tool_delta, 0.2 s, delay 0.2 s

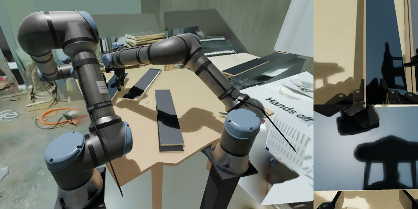R -267 541 1096, -6 100 0, 8 1 100, 88. L -384 512 1100, 47 76 44, 86 -50 -6, 29. Camera 584, 0 53 85, 100 0 0

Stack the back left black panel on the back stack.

R480520492500501502499 L515527526499498503499
